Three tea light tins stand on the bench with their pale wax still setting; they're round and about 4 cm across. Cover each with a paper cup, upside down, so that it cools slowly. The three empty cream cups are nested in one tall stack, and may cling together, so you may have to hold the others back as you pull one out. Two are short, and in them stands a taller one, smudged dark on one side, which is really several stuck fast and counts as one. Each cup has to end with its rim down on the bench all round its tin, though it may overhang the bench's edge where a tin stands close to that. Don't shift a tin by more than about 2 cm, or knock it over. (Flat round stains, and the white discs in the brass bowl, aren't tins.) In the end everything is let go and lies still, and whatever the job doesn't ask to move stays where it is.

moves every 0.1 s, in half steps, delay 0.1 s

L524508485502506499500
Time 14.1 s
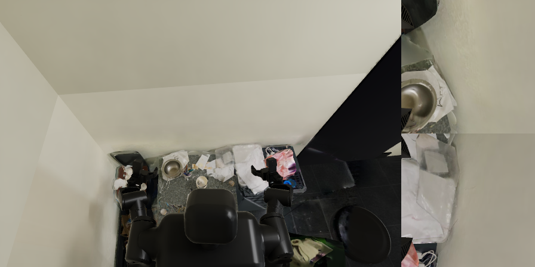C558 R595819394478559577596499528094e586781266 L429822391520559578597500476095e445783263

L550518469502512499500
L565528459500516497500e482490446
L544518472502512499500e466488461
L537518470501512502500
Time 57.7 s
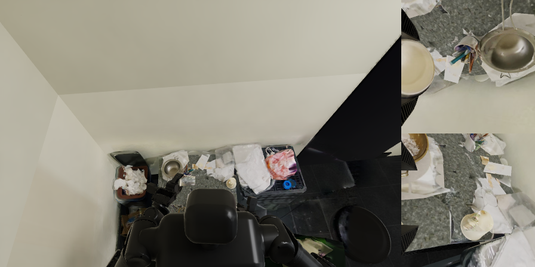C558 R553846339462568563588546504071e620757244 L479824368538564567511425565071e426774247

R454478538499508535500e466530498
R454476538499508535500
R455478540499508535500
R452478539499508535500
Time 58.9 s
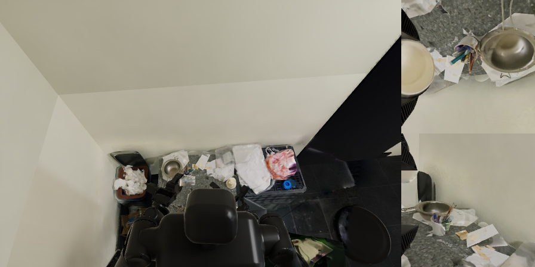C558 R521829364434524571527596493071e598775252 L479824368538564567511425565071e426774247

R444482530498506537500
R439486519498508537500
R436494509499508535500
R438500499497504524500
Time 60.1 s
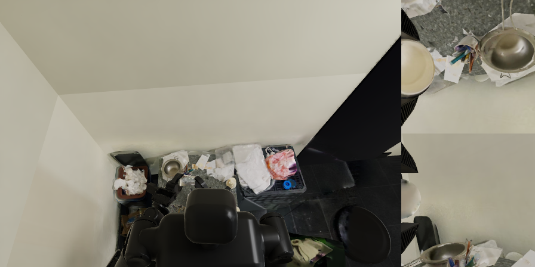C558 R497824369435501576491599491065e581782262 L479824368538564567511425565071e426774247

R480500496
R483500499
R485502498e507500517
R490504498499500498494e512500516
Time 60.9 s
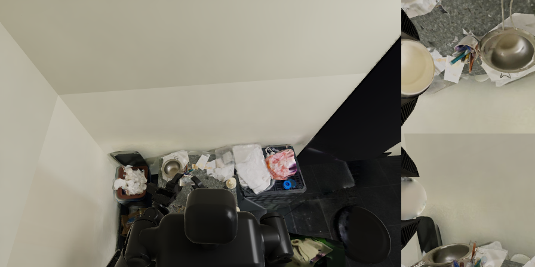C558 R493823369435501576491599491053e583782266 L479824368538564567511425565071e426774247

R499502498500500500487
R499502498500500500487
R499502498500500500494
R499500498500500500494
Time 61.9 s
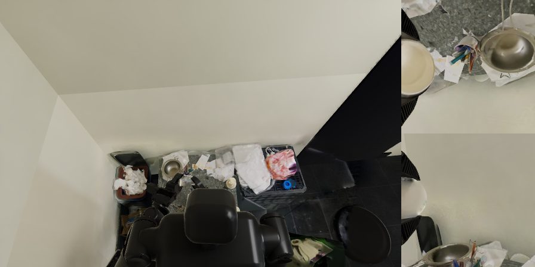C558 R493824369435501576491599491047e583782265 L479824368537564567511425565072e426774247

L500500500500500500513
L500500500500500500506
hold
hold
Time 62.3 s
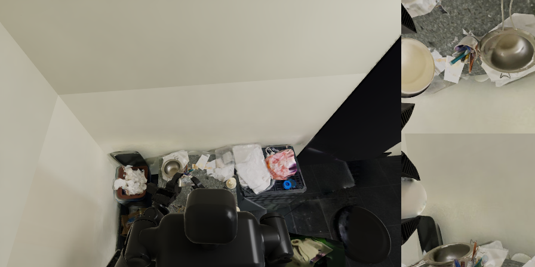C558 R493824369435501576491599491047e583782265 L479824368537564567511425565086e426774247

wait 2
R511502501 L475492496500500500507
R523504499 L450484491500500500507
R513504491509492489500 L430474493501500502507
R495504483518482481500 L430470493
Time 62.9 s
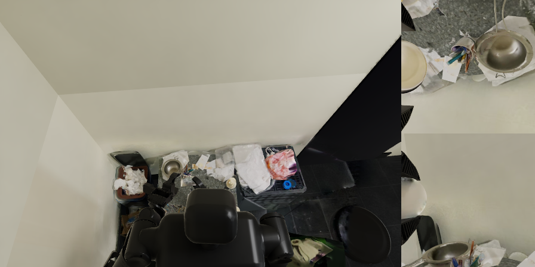C558 R495824368434501575493599492047e584782266 L473822367538563567510425565091e422772245

R489500488514486488500e525496526 L455480497
R487504488512488487500e521496524 L456478499
R479506479518482481500 L448468495
R485504483514486485500 L452474500
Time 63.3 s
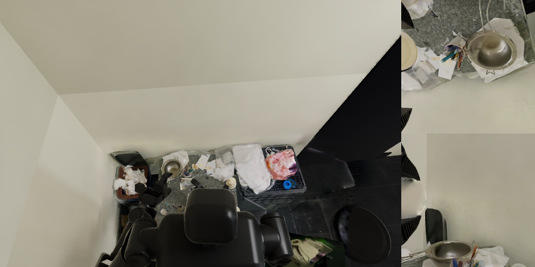C558 R493825365427501568504600503047e589781270 L464817366539563567510425565094e416767243

R487506485514488485500 L453474498e485484489
R482506479518482481500 L445468495
R487504485514486485500 L450474501
R488506486514488485500 L453476498
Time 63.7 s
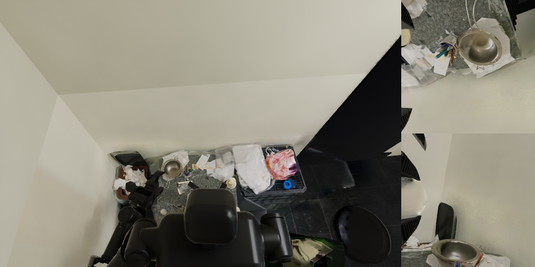C558 R489825362420503560515598515047e591780273 L454811366538563567511424565094e411762241

R479506479518484481500 L446468497
R485504486514488485500 L452474500
R487506485514486485500 L479492500
R482506479520480480500 L496502498
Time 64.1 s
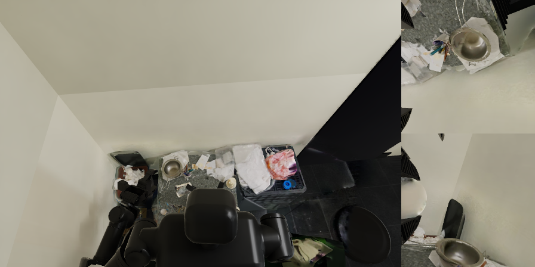C558 R486827359415506553523593527047e593780276 L446806365538563568511424564094e408758240

R477506477523478477500
R476504476523478477500
R478504474523478477500
R479504476524478476500
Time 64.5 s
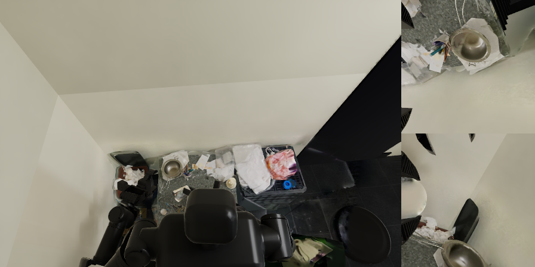C558 R482828354410513541532583546047e595779281 L446806365538563568511424565094e408758239

R479506473524478476500
R479506473523478477500
R483508472523478477500
R486508472523478477500
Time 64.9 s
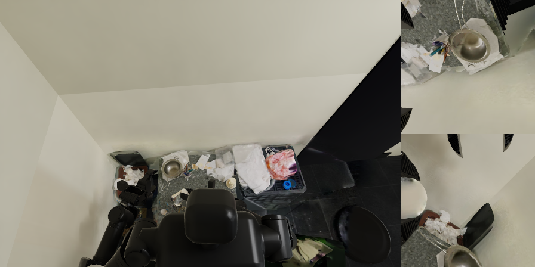C558 R478830349407523530537567564047e597777286 L445806365538563568511424565094e408758239

R491510471523478477500
R491510471523478477500
R491512471523478477500
R491512468523478477500
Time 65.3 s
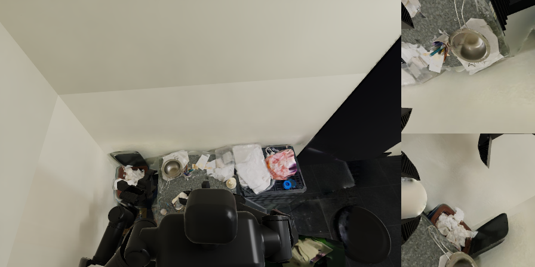C558 R476832343408535520536549579047e599775291 L445806365538563568511425565094e408758239

R491512468523478477500e503494516
R491510468523478477500e500494516
R491508471523480477500
R489508470523478477500
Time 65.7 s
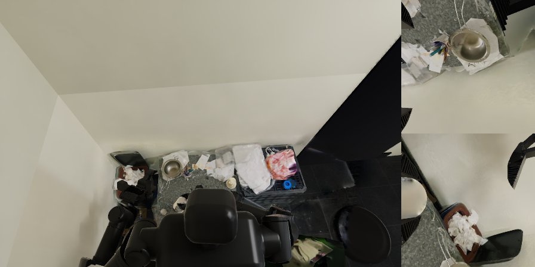C558 R475836337413547513530529591047e600774295 L445806365538563568511425565094e408758239

R493504480514486488500
R493502483512488489500
R497510481514486485500
R491504481514486488500
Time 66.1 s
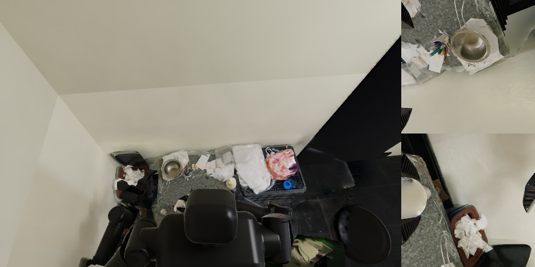C558 R474838333418556510522515596047e599773299 L445806365538563568511425565094e408758239

R495502488508492493500
R497502487508494493500
R498506489511492491500
R494504484511488491500
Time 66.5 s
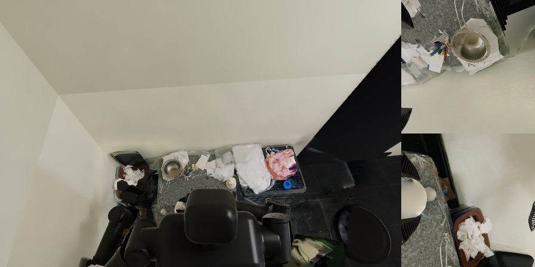C558 R473839331421561509517507598047e598772301 L445806365538563568511425565094e408758239

R495504486511490488500
R495502488508492491500
R495498491503496497500
hold
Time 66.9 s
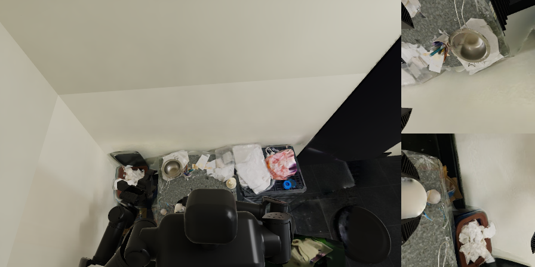C558 R472839329425565509512500599047e596772304 L445806365538563568511425565094e408758239

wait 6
R470510502
R443518505
R430522505
R456518507
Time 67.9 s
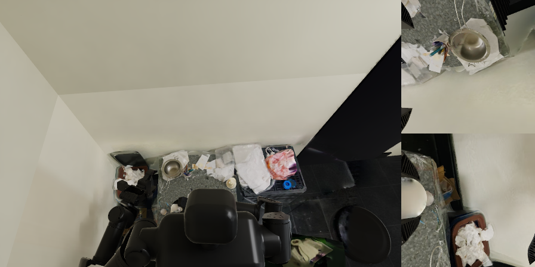C558 R465841328425565508511500599047e589774304 L445806365538563568511425565094e408758239

R454518508
R444524509
R433524508502500499500
R459518504
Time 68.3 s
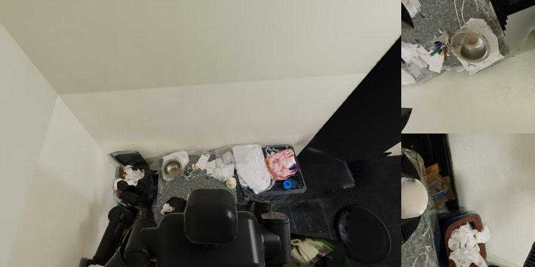C558 R454845330425565509511500599047e578776305 L445806365538563568511425565094e408758239

R470522505
R473532505
R470530502
R483522502
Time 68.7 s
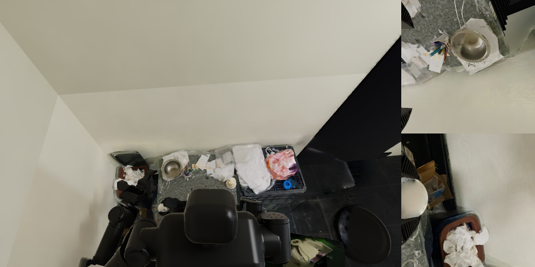C558 R446850331425565509511499599047e569776305 L445806365538563568511425565094e408758239

R493522501
R500524500
R500522497
R500518500
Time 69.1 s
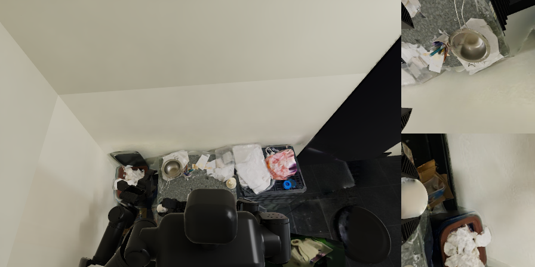C558 R445854331425565509511499599047e565776304 L445806365538563568511425565094e408758239

R499516498
R502518499
R500518497
R506520498
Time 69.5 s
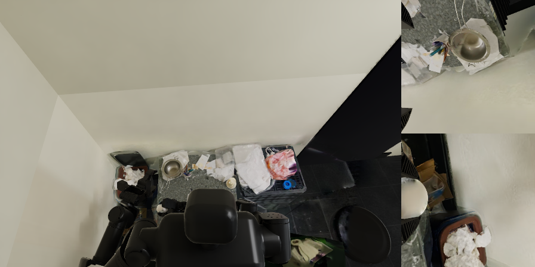C558 R443855331424564509511499599047e563776304 L445806365538563568511425565094e408758239

R510520496
R513520497
R514520495
R514520495
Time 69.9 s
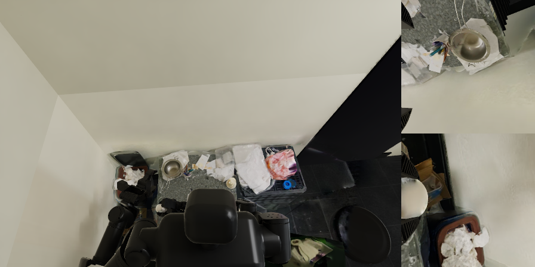C558 R443855331423564510511499599047e562776303 L445806365538563568511425565094e408759239

R514520495
R514520495
R514520495
R514520495
R514520495 Le523520496
R514520495 Le547538493
R514520495 L498496504e559546494
R514520495 L498496504e562546498
R514520495 Le571548502
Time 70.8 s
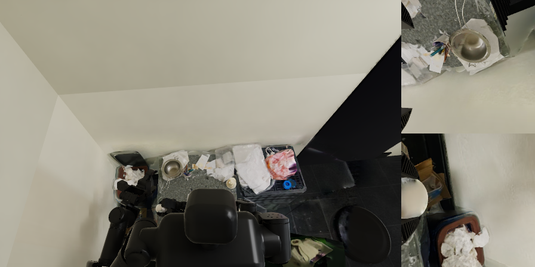C558 R443855331423564510511499599046e562776303 L445806365538563567511425565094e415764239

R514520495 Le579550505
R514520495 Le583550510
R514520495 Le587548514
R514520495 Le589546520
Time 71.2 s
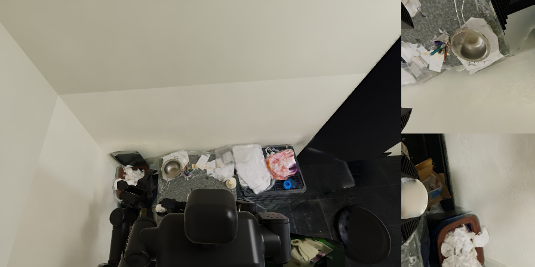C558 R443855331423564510511499599046e562776303 L445806365538563568511424564094e426771240

R514520495 Le592542526
R514520495 L502504499e593540530
R514520495 L502504499e591536534
R514520495 L503504497e587530538
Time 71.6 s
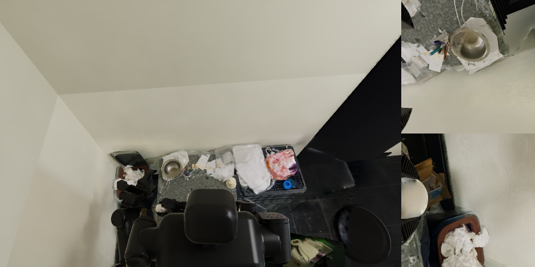C558 R443855331423564510511499599046e562776303 L445806366538563568511424564094e438777243

R514520495 L503504497
R514520495 L503504497
R514520495 L503504495
R514520495 L505504496
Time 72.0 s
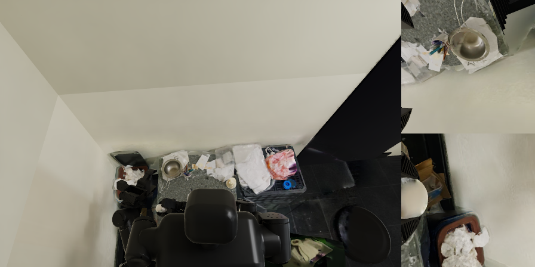C558 R443855331423564510511499599046e562776303 L445806366538563568511424564094e445780246

R514520495
R514520495
R514520495
R514520495
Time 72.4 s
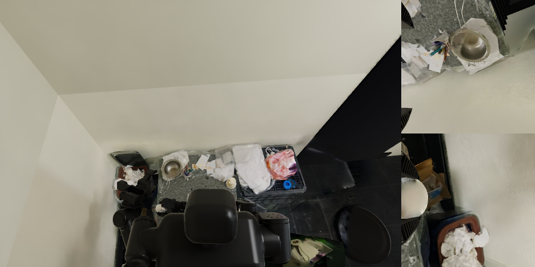C558 R443855331423564510511499599046e562776303 L445806365538563568511424565094e448781247

R514520495
R514520495
R514520495
R509508498500500503500
R504494499502500511500
R504496499502500514500
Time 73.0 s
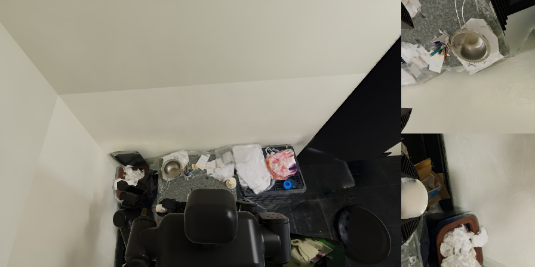C558 R443855331422562510511498599046e563777303 L445806365538563568511424565094e448781247

R504500499499500514500
R508506501501500513500
R510506502501500513500
R508506501501500513500
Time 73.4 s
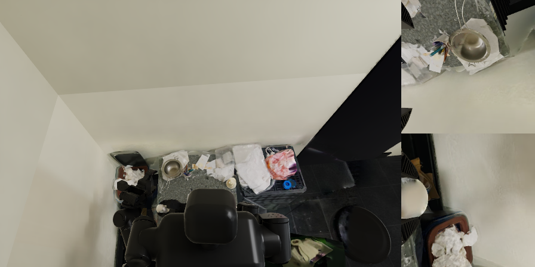C558 R443854331416553510511499599046e565778301 L445806365538563568511424565094e448781247

R508508503501502513500
R507508502501502513500
R508506501501500513500
R508512501501500507500
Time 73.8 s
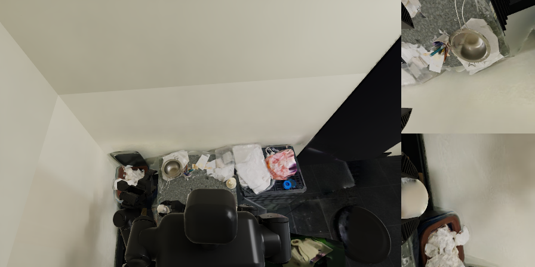C558 R444855331411544511511499599046e564778299 L445806365538563568511424565094e448781247

R507518502
R501510502
R504508502
R504506502
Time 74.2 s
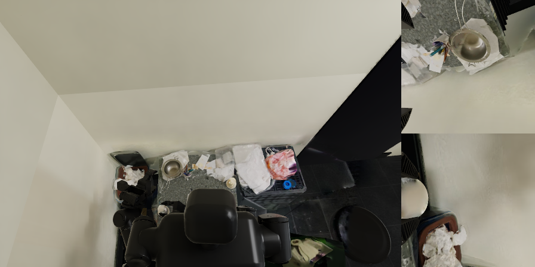C558 R445856331410541511511499599046e561778298 L445806365538563568511424565094e448781247

R504506502
R504506502
R504506502
R504506502
R504506502
R504506502499500498526
R504506502499500498526
R501500502500500500521
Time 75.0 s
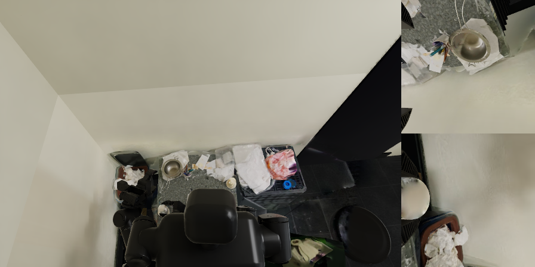C558 R446857331410542511511499599057e561778298 L445806365538563568511424565094e448781247

R497496500500500500508
R497496500
R497496500
hold
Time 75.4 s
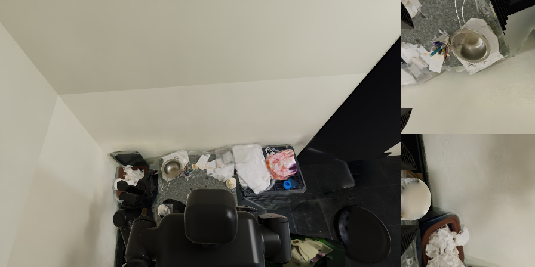C558 R446857331410543511511499599071e563779298 L445806365538563568511424565094e448781247

hold
R518470500
R537440497
R549424492
R548418488
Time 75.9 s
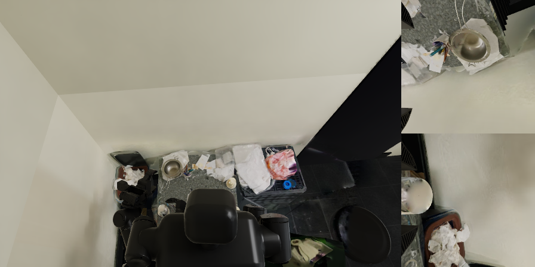C558 R451851331411544511512499599071e574778299 L445806365538563568511424565094e448781247

R556422488
R559422491
R533452495
R507480499
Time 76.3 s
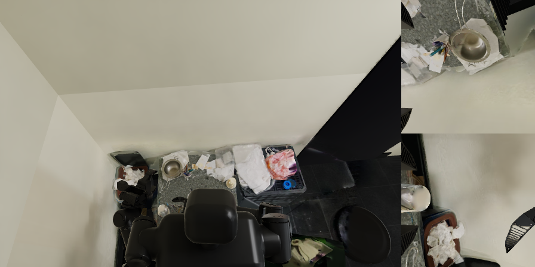C558 R463837329410543511511499599071e592775299 L445806365538563568511424565094e448781247

R499496498
hold
hold
hold
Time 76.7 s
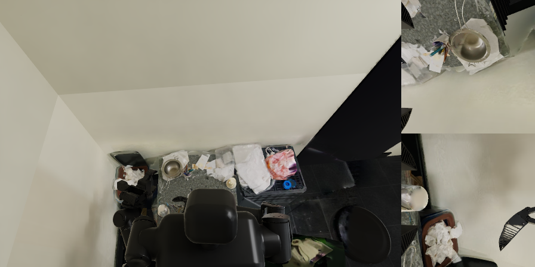C558 R463835329410542511511499599071e593775299 L445806365538563568511424565094e448781247

hold
hold
hold
hold
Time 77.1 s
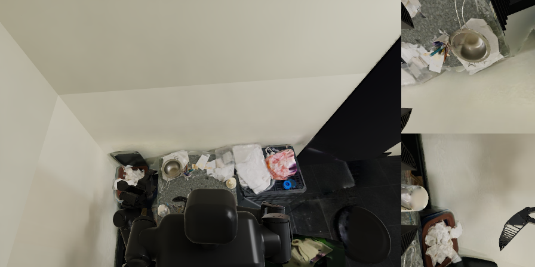C558 R463835329410542511511499599071e593775299 L445806365538563568511424565094e448781247

hold
hold
hold
hold
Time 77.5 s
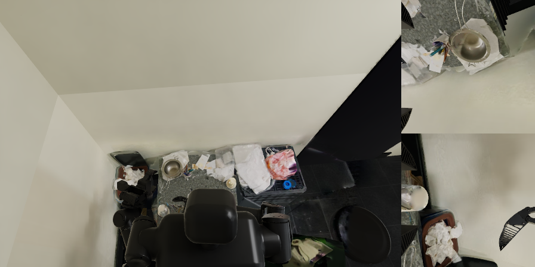C558 R463835329410542511511499599071e593775299 L445806365538563568511424565094e448781247

hold
hold
hold
hold
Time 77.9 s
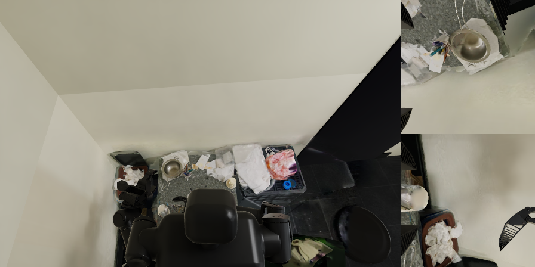C558 R463835329410542511511499599071e593775299 L445806365538563568511424565094e448781247

done
